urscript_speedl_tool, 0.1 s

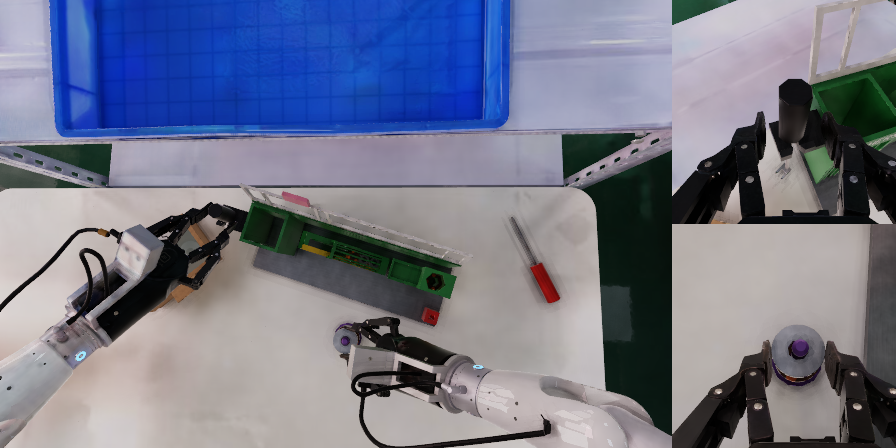R -68 812 -121, -67 74 9, 14 1 99, 40. L -263 699 86, 50 56 66, 80 -1 -60, 43. Camera 870, -11 99 11, 99 11 0

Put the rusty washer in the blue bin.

speedl(in_tool([0.077, 0.009, -0.101, 0.00, 0.00, 0.00]), a=5) # right
rq_move(178) # right
speedl(in_tool([-0.008, 0.051, -0.110, -0.06, 0.00, 0.06]), a=5) # left
rq_move(131) # left
